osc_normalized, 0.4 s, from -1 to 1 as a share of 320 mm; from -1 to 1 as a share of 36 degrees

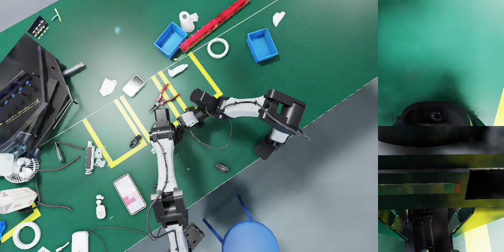R 347 -75 55, 26 79 -55, 96 -28 6, 12. L 353 -30 14, -5 -20 -98, 97 -24 0, 34. Camera 240 18 1025, 9 -12 -99, -75 -66 1

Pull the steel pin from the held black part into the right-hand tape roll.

[-0.002, 0.001, -0.002, 0.001, 0.005, 0.001, 0.78, 0.000, 0.000, 0.000, 0.000, 0.000, 0.000, 0.35]
